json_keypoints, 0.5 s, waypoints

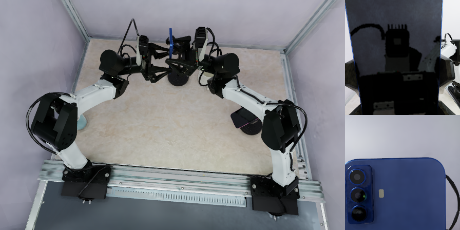R 370 72 391, -5 91 40, 100 7 -3, 71. L 368 75 345, 7 -98 20, -100 -6 2, 72. Camera -39 38 883, 36 2 -93, 7 -100 1
{"right": {"points": [375.8, -38.0, 342.1, 324.4, 68.6, 391.9, 415.5, 74.6, 389.3]}, "left": {"points": [360.2, 192.0, 320.6, 322.5, 71.9, 346.2, 413.9, 77.7, 344.1]}}

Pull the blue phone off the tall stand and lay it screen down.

{"right": {"points": [376.0, -38.9, 343.1, 343.9, 68.9, 392.2, 394.5, 72.7, 390.7]}, "left": {"points": [361.1, 192.5, 319.9, 313.2, 72.0, 346.8, 425.0, 79.1, 344.3]}}
